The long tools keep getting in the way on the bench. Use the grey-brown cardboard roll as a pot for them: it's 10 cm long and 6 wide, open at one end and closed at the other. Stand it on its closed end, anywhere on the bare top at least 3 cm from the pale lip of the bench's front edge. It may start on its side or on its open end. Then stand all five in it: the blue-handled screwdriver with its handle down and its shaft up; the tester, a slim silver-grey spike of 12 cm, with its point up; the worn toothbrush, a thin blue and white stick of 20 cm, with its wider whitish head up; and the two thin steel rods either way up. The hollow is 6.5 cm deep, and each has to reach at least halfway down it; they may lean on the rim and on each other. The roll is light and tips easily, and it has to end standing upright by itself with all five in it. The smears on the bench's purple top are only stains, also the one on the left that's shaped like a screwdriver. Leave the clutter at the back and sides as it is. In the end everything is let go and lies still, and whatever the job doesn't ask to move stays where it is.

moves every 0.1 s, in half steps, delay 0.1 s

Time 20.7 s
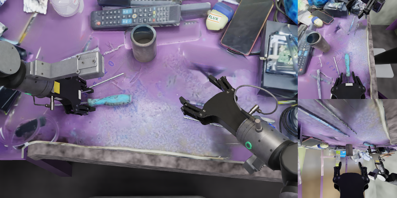C573 R526681312448550569420500440069e623604240 L468709314550586504507500400038e394635242

L502510496499500502493e498492506
L496508500501500503493
L497508501
L500510500
L501510498
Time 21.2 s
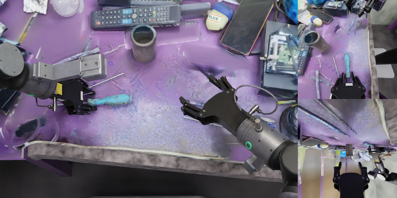C573 R526681312448550569420500440069e623604240 L469710314550587504507501400032e394635243

L502508496
L501504498
L501504498
L499504497
L499502497
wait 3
L499502497500500500488
L501504498500500500488
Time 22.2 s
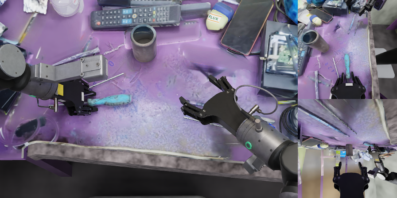C573 R526681312448550569420500440069e623604240 L469712314550587504507500400027e394635243

L500502500500500500473
L499500502500500500479
L499500502500500500483
L499500502500500500483
L499500502500498500483
L501488503500500500490
L503476503
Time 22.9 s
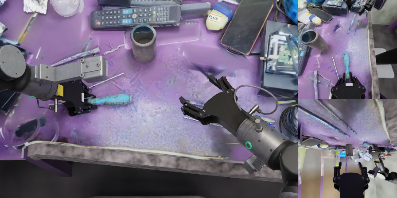C573 R526681312448550569420500440069e623604240 L469712313550587504508500400018e394635243

L504468506503504499490
L501466507
L500474506504502500490
L503472508509508499490
L505470509512514498490
